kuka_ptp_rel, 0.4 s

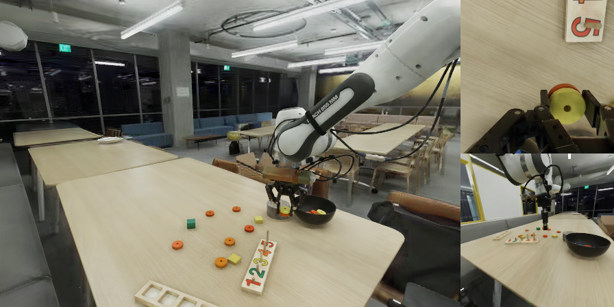R joints 7 8 -12 -126 0 135 62, 546 -55 106, 0 -1 -100, 92 38 0, 37. Camera 180 566 482, 69 -68 -24, -70 -71 -1

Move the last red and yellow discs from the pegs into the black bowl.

PTP_REL {A1 -3.59, A2 0.63, A3 -2.42, A4 0.99, A5 0.81, A6 -0.41, A7 -6.51}
GRIP(0.4)
